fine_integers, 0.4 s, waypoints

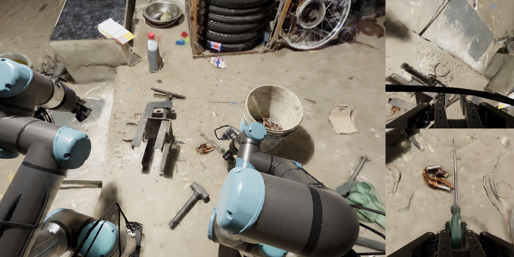R 391 -202 52, 19 17 -97, 66 -75 0, 23. L 377 342 437, 49 -1 -87, 70 60 39, 30. Camera -88 -15 989, 56 -1 -83, -1 -100 1
39104,-20226,5169,-28304,-10774,-3637,2276,37701,34195,43670,11852,23805,3009,2981

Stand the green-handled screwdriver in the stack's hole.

32410,-30627,16747,-29887,-15616,-263,31,37697,34186,43680,11848,23809,3004,2947
